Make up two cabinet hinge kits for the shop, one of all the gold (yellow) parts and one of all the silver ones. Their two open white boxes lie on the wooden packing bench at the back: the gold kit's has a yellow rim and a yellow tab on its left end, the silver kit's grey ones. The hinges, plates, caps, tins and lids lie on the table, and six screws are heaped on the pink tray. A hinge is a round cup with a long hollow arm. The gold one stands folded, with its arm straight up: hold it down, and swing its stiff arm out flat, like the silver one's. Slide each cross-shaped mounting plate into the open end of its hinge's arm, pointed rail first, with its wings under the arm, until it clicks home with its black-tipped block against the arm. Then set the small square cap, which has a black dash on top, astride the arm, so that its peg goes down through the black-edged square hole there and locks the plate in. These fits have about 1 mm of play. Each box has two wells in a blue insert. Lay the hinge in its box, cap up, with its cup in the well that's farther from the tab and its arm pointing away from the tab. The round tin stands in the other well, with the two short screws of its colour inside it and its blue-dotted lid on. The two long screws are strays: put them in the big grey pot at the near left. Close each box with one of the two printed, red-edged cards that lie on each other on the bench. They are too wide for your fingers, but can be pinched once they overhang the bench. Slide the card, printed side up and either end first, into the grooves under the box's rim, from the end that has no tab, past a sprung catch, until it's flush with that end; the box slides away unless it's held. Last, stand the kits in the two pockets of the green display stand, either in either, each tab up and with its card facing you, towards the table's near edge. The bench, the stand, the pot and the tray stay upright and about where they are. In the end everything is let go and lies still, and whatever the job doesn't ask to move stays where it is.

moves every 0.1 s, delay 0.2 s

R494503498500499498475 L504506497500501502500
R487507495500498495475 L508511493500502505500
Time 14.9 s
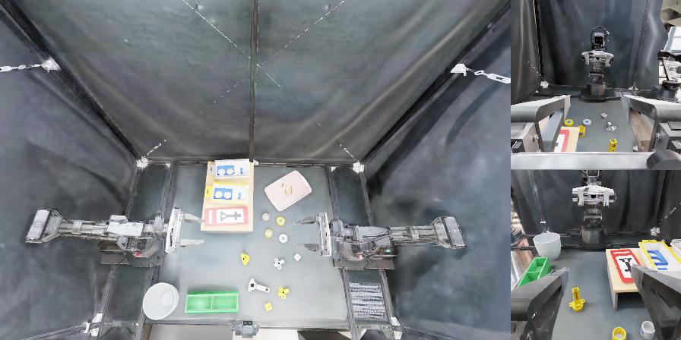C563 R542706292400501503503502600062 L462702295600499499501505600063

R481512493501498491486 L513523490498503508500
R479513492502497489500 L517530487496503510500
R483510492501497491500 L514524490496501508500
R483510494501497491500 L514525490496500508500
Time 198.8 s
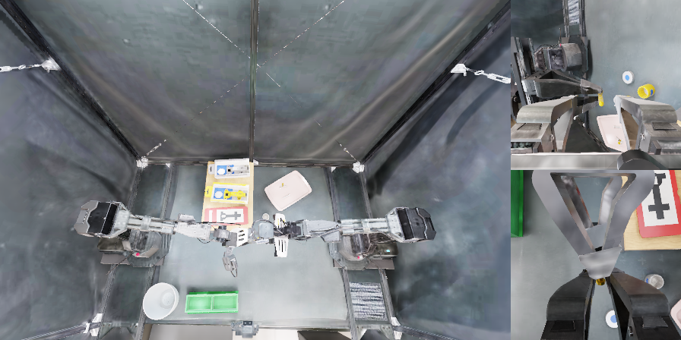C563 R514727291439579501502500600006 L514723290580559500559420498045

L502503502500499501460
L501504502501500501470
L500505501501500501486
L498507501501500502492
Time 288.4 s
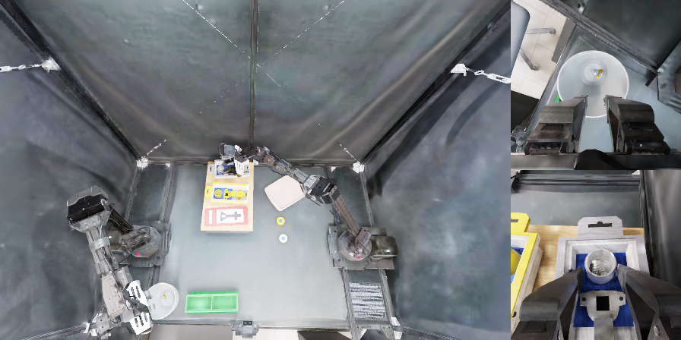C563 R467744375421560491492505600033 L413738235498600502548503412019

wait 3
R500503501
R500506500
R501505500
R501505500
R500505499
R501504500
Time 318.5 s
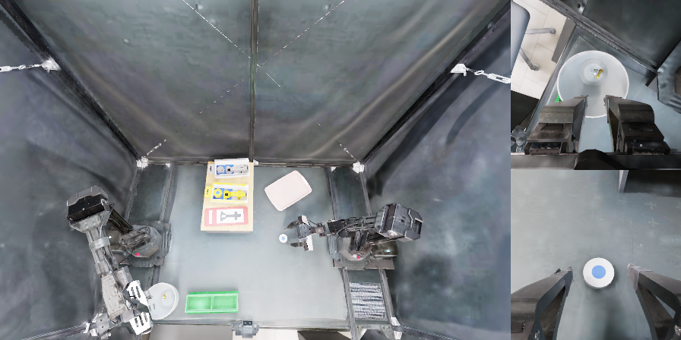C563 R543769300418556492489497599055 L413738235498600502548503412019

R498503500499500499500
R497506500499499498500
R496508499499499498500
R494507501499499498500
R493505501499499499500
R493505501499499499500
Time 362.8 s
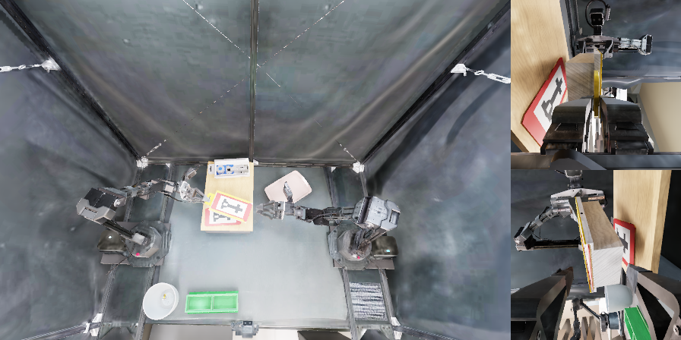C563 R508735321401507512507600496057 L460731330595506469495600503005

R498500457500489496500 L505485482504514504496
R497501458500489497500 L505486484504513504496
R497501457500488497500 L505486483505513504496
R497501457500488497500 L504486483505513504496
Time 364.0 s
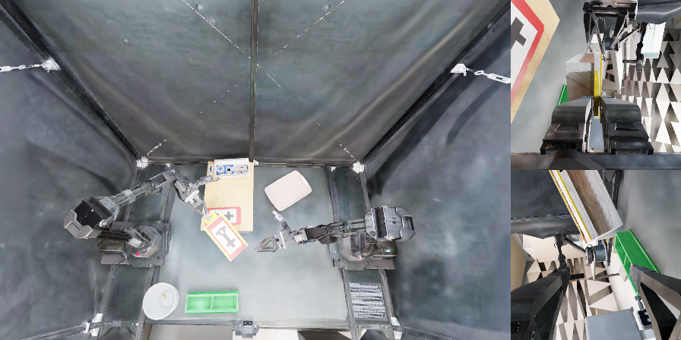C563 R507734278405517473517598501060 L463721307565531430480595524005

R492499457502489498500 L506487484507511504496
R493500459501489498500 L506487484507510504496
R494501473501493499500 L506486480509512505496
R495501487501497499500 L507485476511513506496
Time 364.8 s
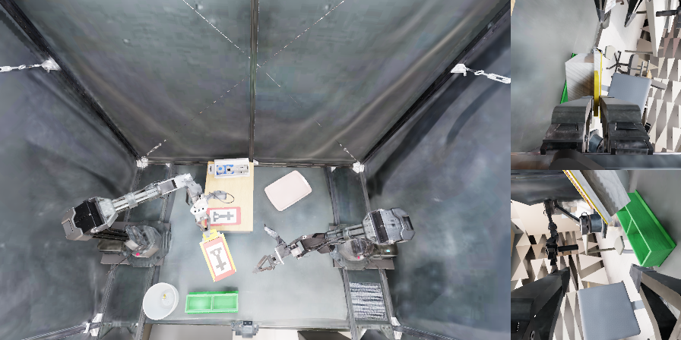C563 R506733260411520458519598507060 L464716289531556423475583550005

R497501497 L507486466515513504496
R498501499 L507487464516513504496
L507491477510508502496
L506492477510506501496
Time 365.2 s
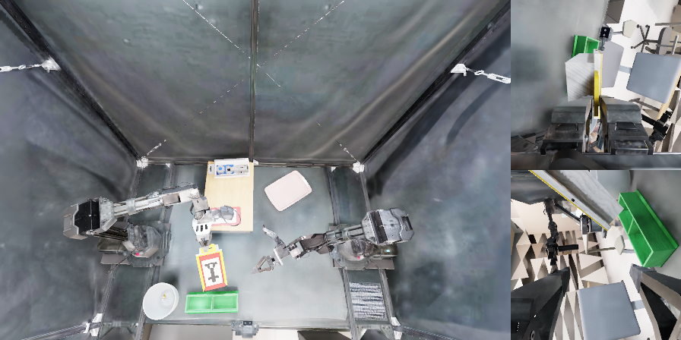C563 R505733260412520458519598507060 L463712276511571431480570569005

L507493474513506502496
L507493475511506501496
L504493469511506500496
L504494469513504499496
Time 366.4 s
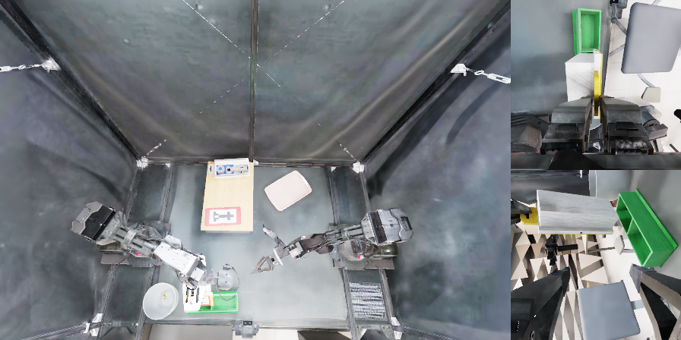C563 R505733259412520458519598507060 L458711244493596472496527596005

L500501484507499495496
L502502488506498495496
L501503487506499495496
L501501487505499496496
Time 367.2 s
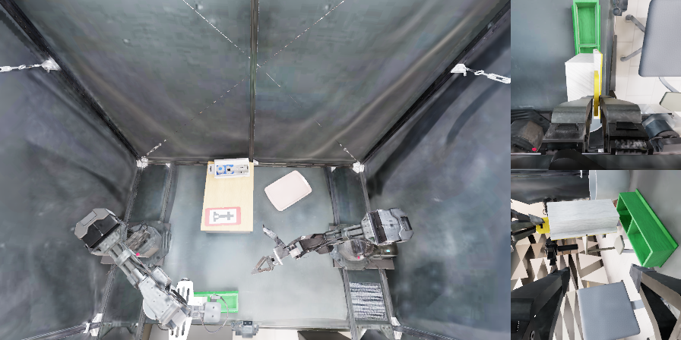C563 R505733259412520458519598507060 L452714233497600491500509600005

L504500494502498497496
L503500493502498496496
L504499493501499496496
L506498496501498497496
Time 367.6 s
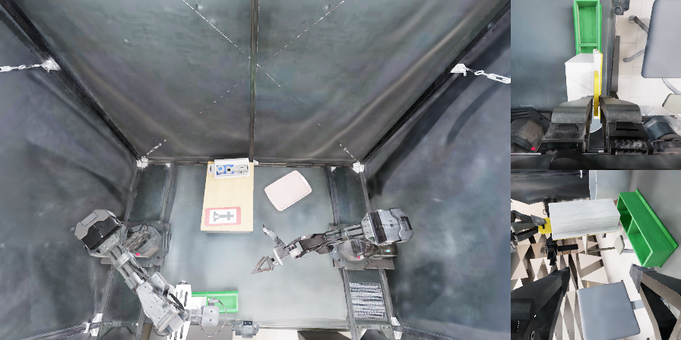C563 R505733259412520458519598507060 L451715231498600494500506600005

L508498498500498497496
L509497499499498497496
L509497499499498497496
L508497499499498497496
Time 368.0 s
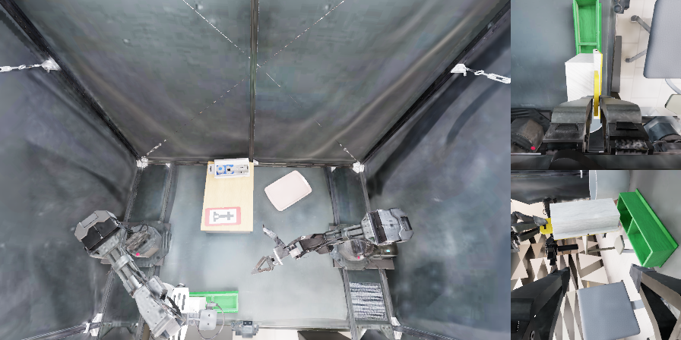C563 R505733259412520458519598507060 L450715230498600496500504600005

L507498499
L504499499
L503499500
L502499501
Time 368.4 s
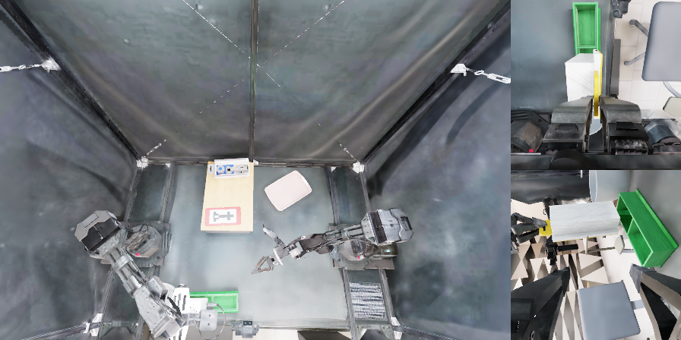C563 R505733259412520458519598507060 L451715230501600496499504600005

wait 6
L498504500
L497507500
L495510501501499500496
L495507502
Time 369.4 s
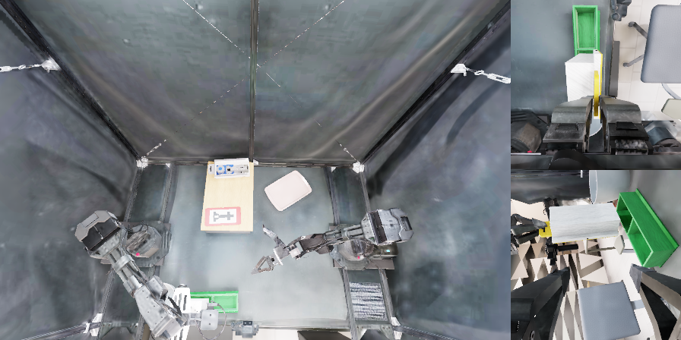C563 R505733259412520458519598507060 L452715230501600495499505600005

L493506501
L492507501
L491507501501500499496
L491505501
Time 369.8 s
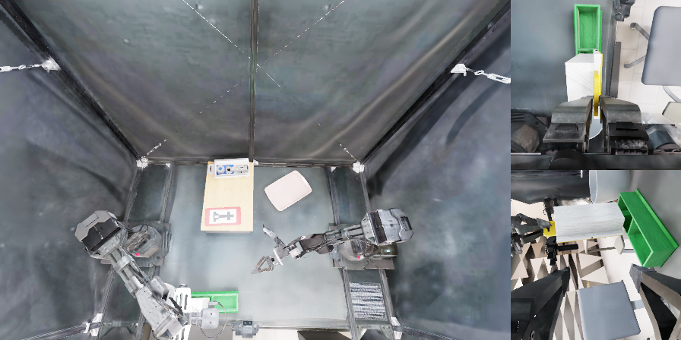C563 R505733259412520458519598507060 L452718230501600496497504600005

L492502501
L493500501
L494499502
L495498502
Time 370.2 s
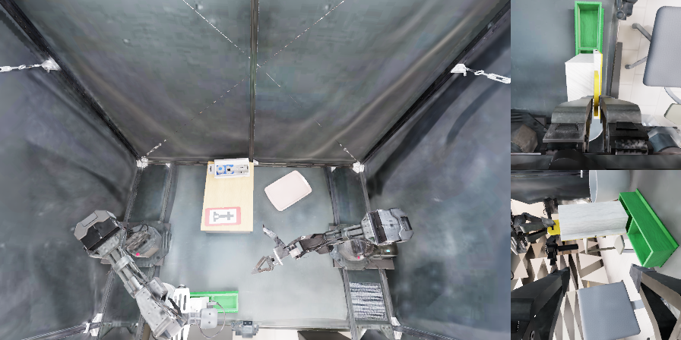C563 R505733259412520458519598507060 L451720230502600497496503600005

L495498501
L494498502
L495499501
L497500501
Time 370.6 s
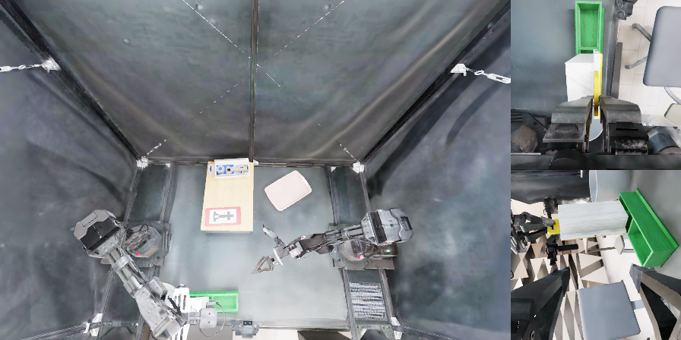C563 R505733259412520458519598507060 L451720230502600497496503600004

hold
hold
hold
L501503499
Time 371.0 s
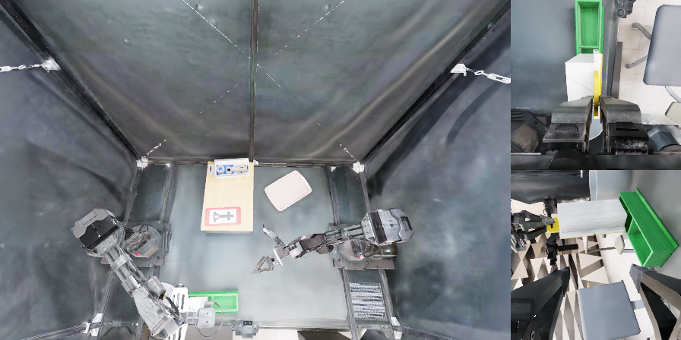C563 R505733259412520458519598507060 L450719230502600497496503600004

L502506498501500501496
L502507498501500502496
L503509497502500502496
L503512496503500503496
L503511496503500503496
L503511496
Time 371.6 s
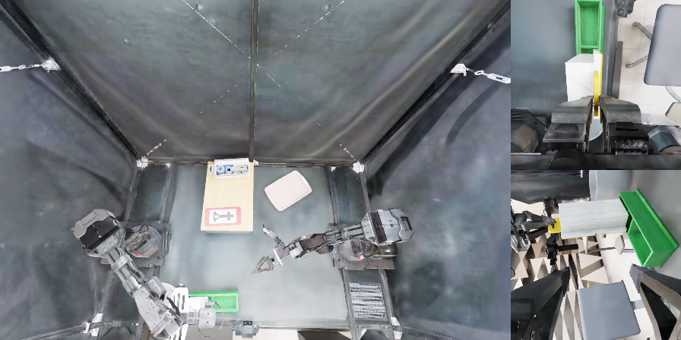C563 R505733259412520458519598507060 L450721230502600497496503600004

L503512497
L502512497
L501512498
L500513499
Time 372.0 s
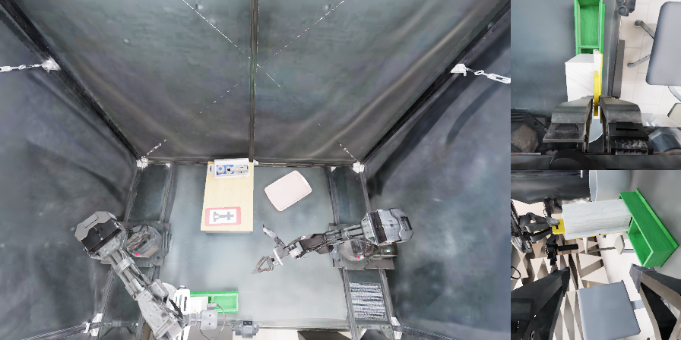C563 R505733259412520458519598507060 L451723230501600499497501600004

L500513499
L500512500500500500496
L499512501
L499510501
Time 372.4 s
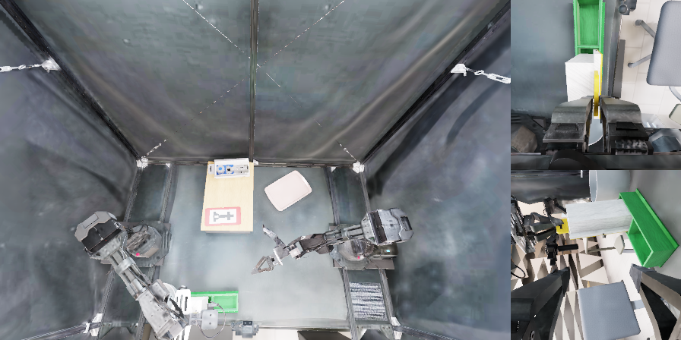C563 R505733259412520458519598507060 L450725230501600499497501600004

L498508501499500499496
L497507502498500499496
L497506502498500498496
L498506501
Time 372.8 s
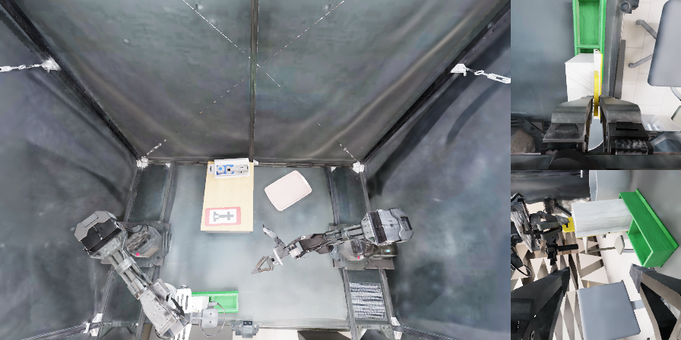C563 R505733259412520458519598507060 L450729230501600498497502600004

L500506500
L500506500
L500506500
L500506500
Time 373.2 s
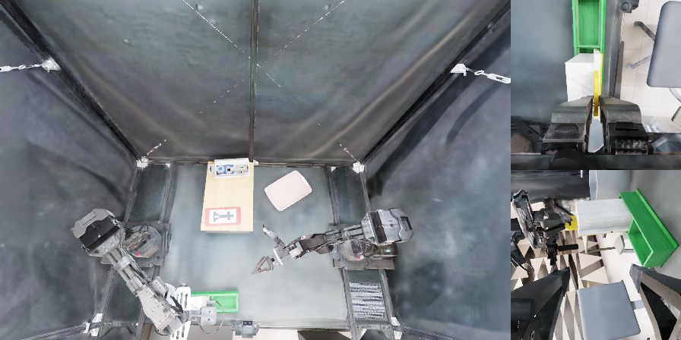C563 R505733259412520458519598507060 L449731231503600497497503600004

L500505500
L500505500
L500504499
L500504499
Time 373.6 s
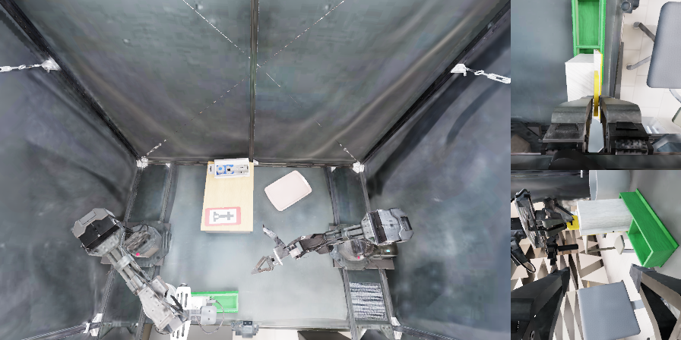C563 R505733259412520458519598507060 L449732231503600496497504600004

L500504499
L500504499
L500504499
L500504499
L500504500
R502499507500502500500 L500504500500500501520
R504497514500503501500 L500503499500500501520
R508501527498508501500 L499503500501500501514
R511504537496512501500
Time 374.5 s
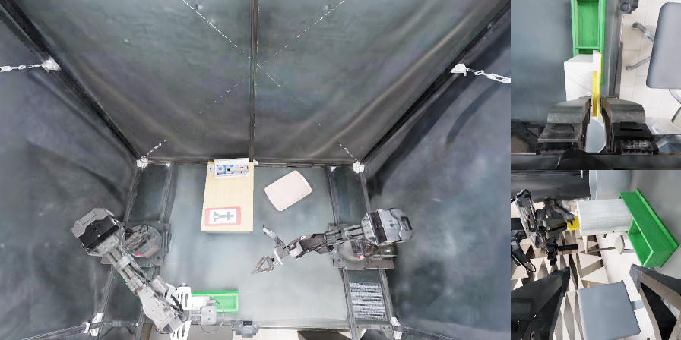C563 R505733260411520458519598507060 L449732230503600496497504600015

R512508541494515501469 L500490501498500498500
R512510542494516501469 L501480501495500496500
R510509533495513501481 L501478500495500495500
R510510533496513501500 L501472504494501494500
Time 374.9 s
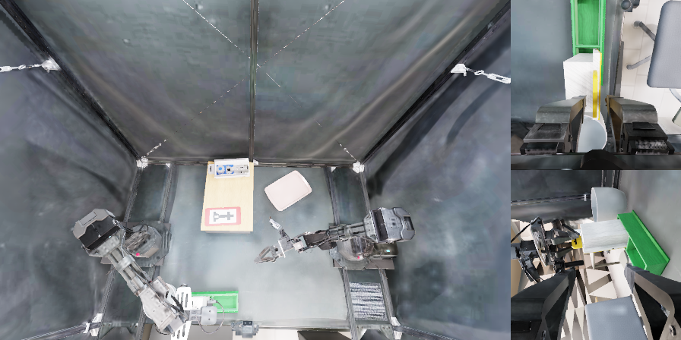C563 R507734271406517470518598499041 L449732230503600496497504600023

R511514536497515500500 L502467508493502492500
R510513531498513500500 L503471508494502493500
R510515533498514500500 L502480521496503494500
R511517536499516500500 L502488532498504495500
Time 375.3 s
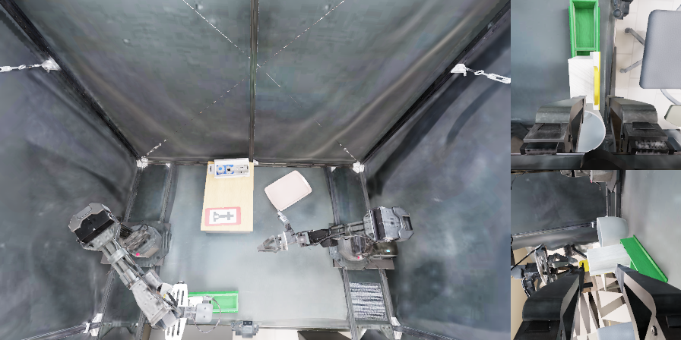C563 R509736283402513485514599491030 L449725231509599490499510599023

R509515531499514499500 L502492530498502496500
R509514529500513499500 L501497532499501496517
R509515530501513499500 L499500536500502496517
R509515532501514499500 L500500539500503496509
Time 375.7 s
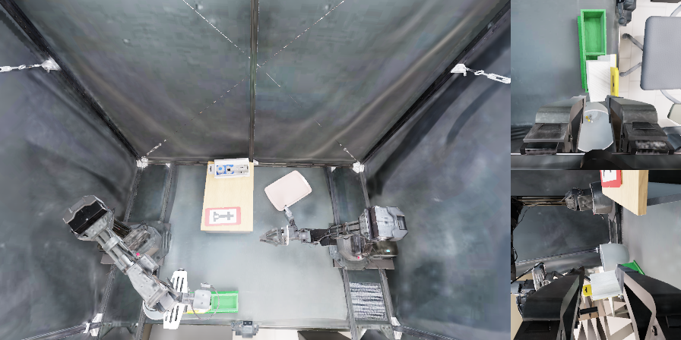C563 R511739294401511501511599488030 L449721240513598487503513599027

R509516532502514499500 L501502541501501496500
R508516532503514499500 L500505542501501497500
R508515531503514499500 L500506540502500497500
R506515531503514499500 L500507540502499498500
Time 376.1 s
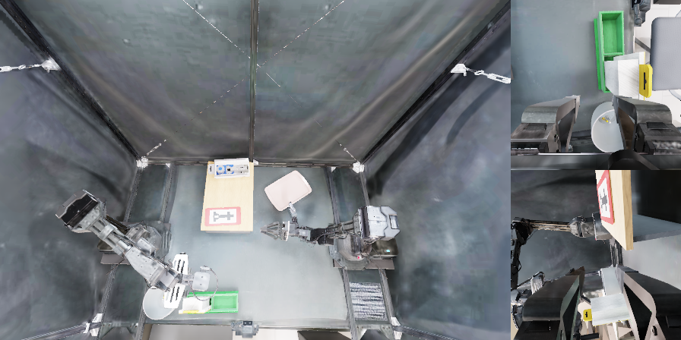C563 R512742304402510517508599488030 L449722253516598487506512599039

R504515531504514500500 L500508540502499498500
R502513530505514500500 L500508540502499498500
R498510526505512501500 L500510540502497499500
R494508523505511501500 L499511540503497499500
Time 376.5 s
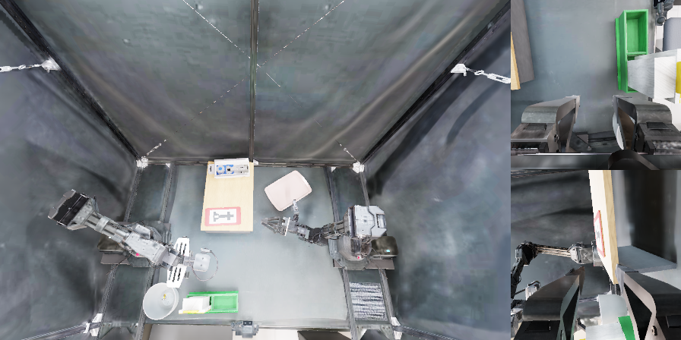C563 R513747314406509533506599490030 L448725268518598490506509599039

R493507520505510501500 L499511539503497499500
R493505513504507502500 L500512539503496500500
R493503507503504502500 L500513540503496501500
R493501503502503501500 L500513539503496502500
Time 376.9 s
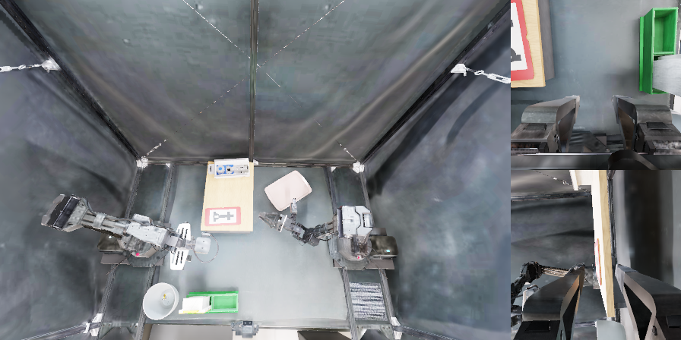C563 R511750322411505545503600495030 L448729281519598493503506600039

R496501501 L500514538503496503500
R499501498 L499516539503496504500
R500502498 L499517538502496504500
R501501498 L499518538501496505500
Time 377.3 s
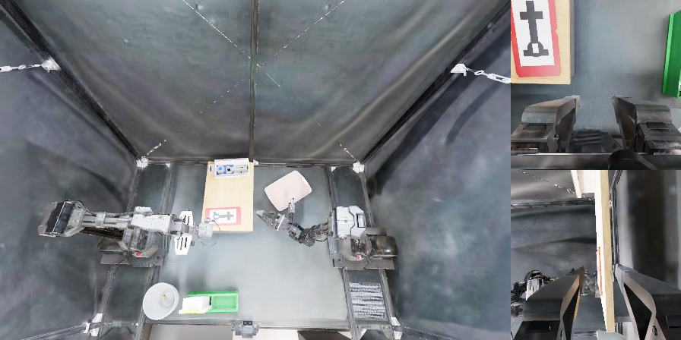C563 R509750324413502549501600497030 L447733295517598498498503600039

R501501498 L499519536501496506500
R501501498 L499519533500497507500
R501501498 L499514523500498505500
R501501498 L500513518500499504500
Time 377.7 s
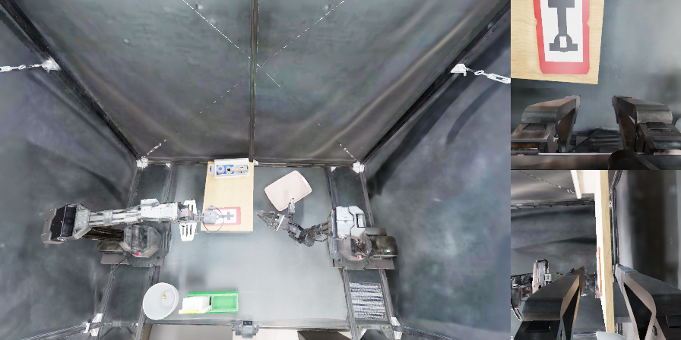C563 R508750324413502549501600497030 L446739307511599500494501600039

L501513515499501504500
L500513514499501505500
L500511513499500504500
L502507511
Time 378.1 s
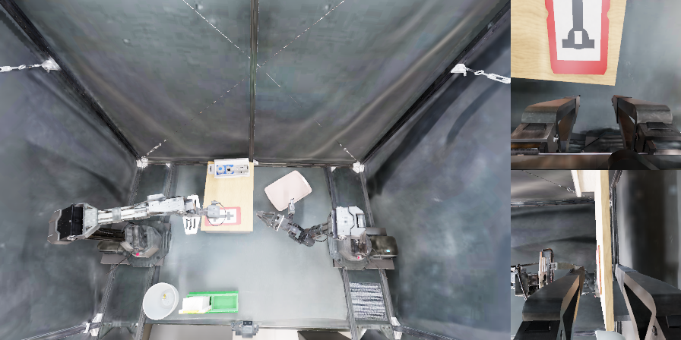C563 R508750323413502549501600498030 L446744313505600500493501600039

L502506509499500502500
L502504507
L502504506499501502500
L503504505
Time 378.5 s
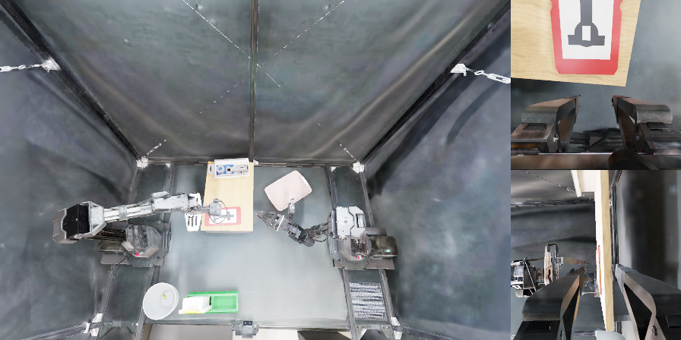C563 R508750323413503549501600498030 L445747316501600498493502600039

L503505506499502501500
L503503505
L503501504
L504499503
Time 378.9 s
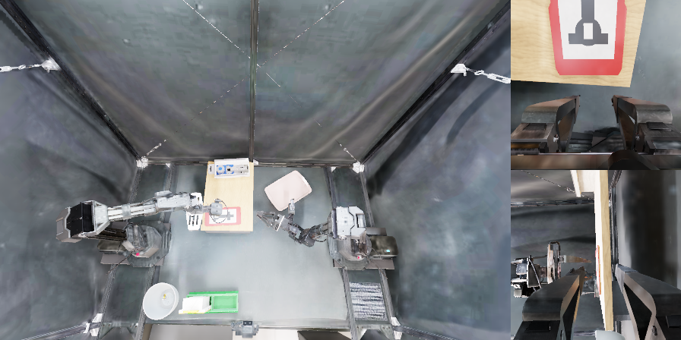C563 R508750323413503549502600498030 L445750317499600497495503600039

L503499502
L503498503
L503498503
L504498502
L503499501
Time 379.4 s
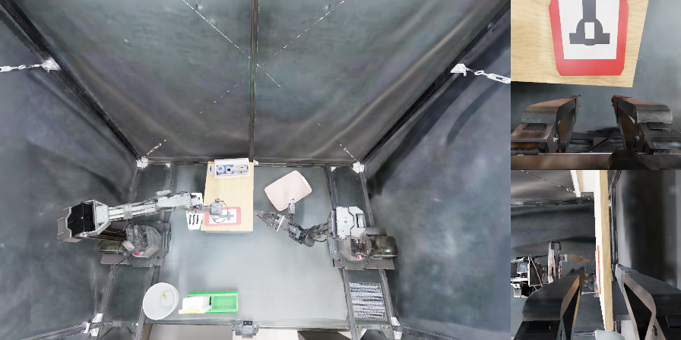C563 R509750323413503549502600497030 L445750318498600497495503600039

hold
hold
hold
hold
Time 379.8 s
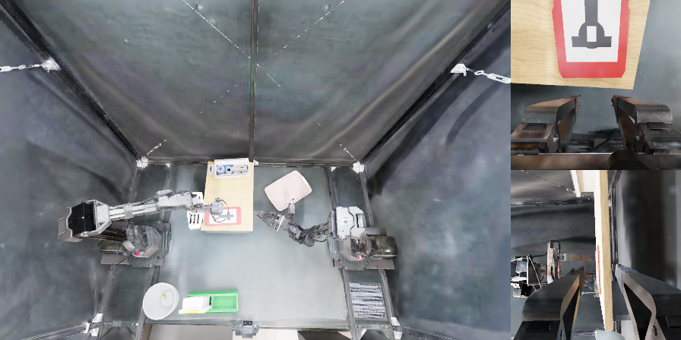C563 R509750323413503549502600498030 L445750318499600497495503600039

L500503500
L500507500
L499511500
L497513499
L495512498
L495509498
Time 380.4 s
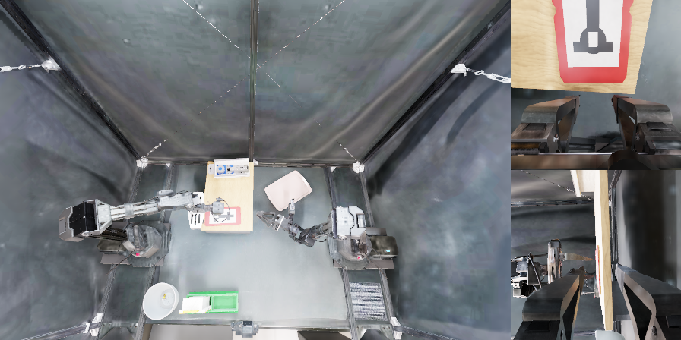C563 R509750323413503549502600498030 L447751319501600498495502600039

L495507498
L495506498
L502507498
L509507498
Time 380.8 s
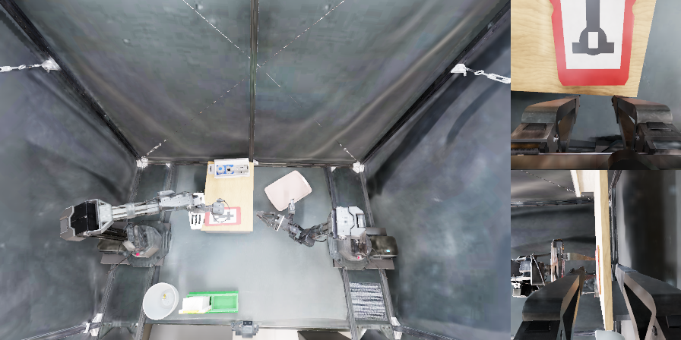C563 R509750323413503549502600498030 L447753319501600498495502600039

L515505498
L521502499
L520501498
L519502498
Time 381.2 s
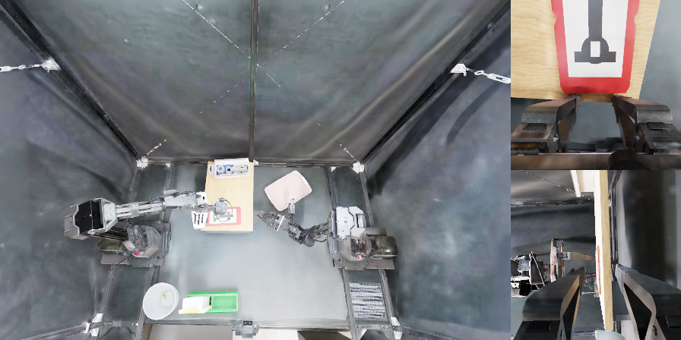C563 R509750323413503549502600498030 L450753319500600498495502600039

L519502498
L520502498
L520503497
L520502497
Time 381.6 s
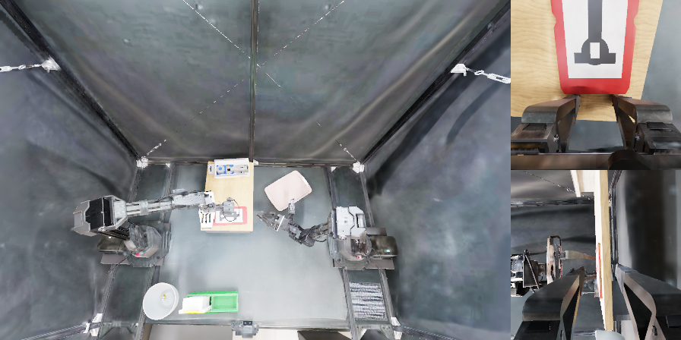C563 R509750323413503549502600498030 L457753320500600498495502600039

L519502497
L518501497
L513501497
L510501496
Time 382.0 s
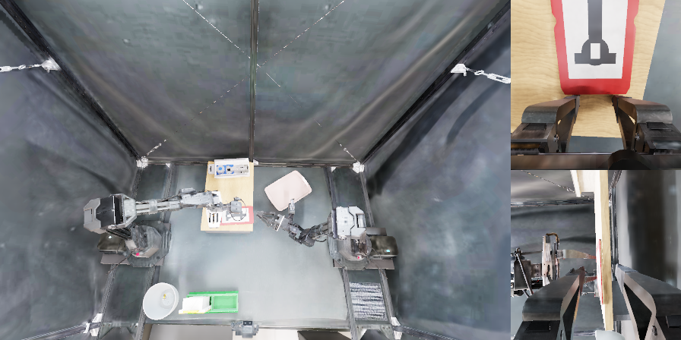C563 R509750323413503549502600498030 L465753321500600498495502600039

L509502497
L509502496
L508502496
L506500496
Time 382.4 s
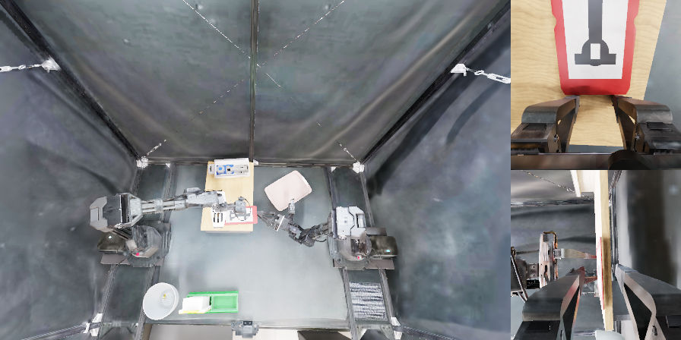C563 R509750323413503549502600498030 L468753321500600498495502600039

L506500496
L507501496
L506501496
L503501496
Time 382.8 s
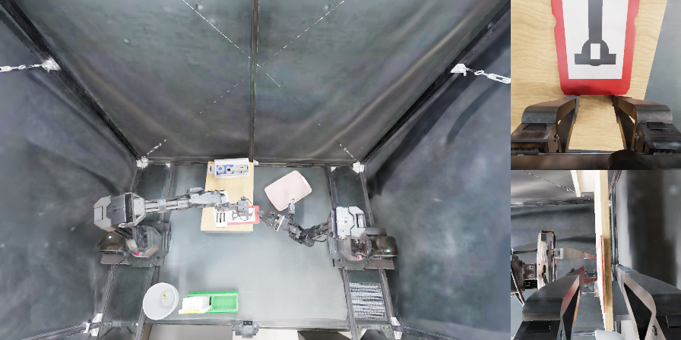C563 R509750323413503549502600498030 L471753321499600498495502600039

L501500496
L500500496
L500500496
L500500500
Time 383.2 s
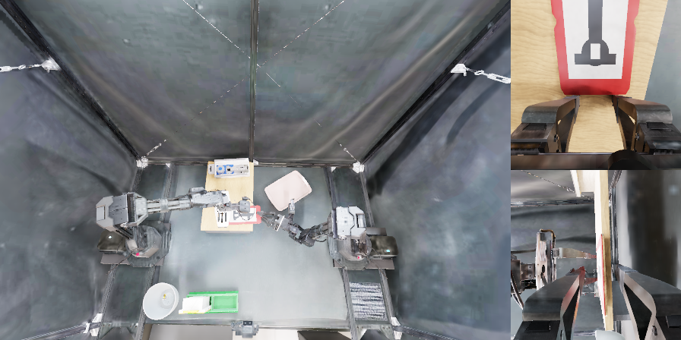C563 R509750323413503549502600498030 L472753321499600498495502600039

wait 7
R499502501 L497493499
R499503500 L496485500
R499503500500500500470 L491479506501498499500
R499503500500500500470 L489473513502495496500
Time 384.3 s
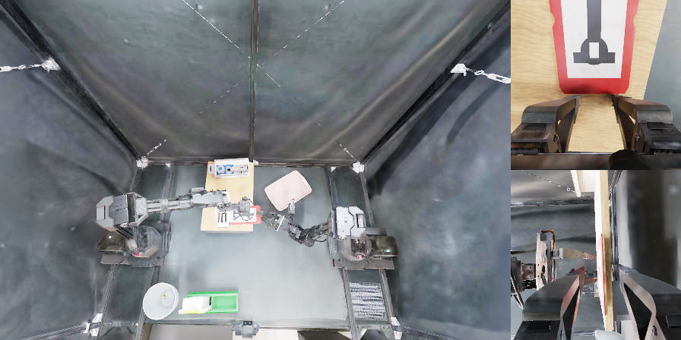C563 R509750323413503549502600498030 L472753321498600497495503600039

R505500503500500500484 L488476518498491494500
R511497505 L486483520493488494500
R519490515 L485490519489487494490
R524484525 L486492516487487493490
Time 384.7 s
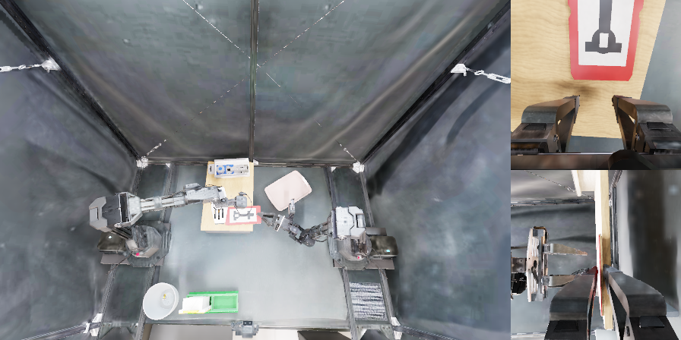C563 R509750323412502548502600498003 L469747324501600495489506599039

R520487524 L489493511490491494495
R519489526 L490494509491491495500
R519489527 L490494508490491494500
R520488532499500500498 L490494509490491494500
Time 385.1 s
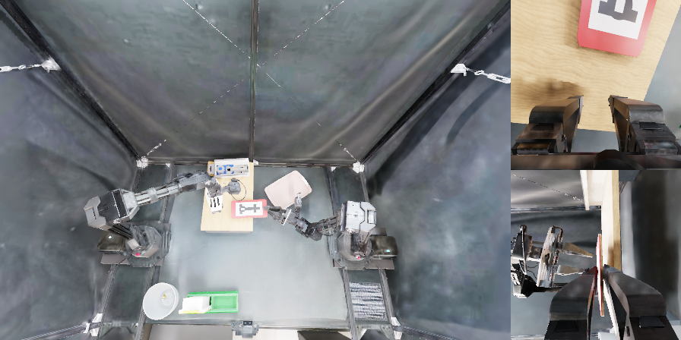C563 R516745329413502549501600498002 L465745329509598481477520595031

R520488535 L489494511490490493500
R520489536 L490494509490490493500
R519490534 L490494509491490493500
R518491535500499499498 L490494508491490493500
